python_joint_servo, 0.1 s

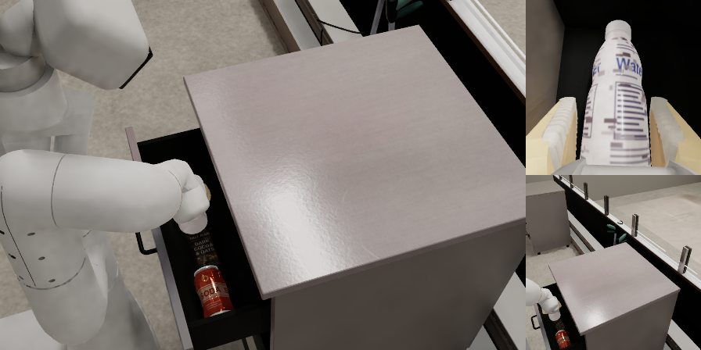R joints -9 -1 72 141 54 8 -75, 264 111 -205, 8 58 -81, 100 -4 6, 80. Camera 111 -797 1018, 22 58 -78, 93 -36 0
arm.servo_j([-0.151, -0.009, 1.265, 2.469, 0.944, 0.146, -1.308])
arm.gripper.move(0.080)

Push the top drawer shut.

arm.servo_j([-0.167, -0.054, 1.253, 2.445, 0.948, 0.200, -1.308])
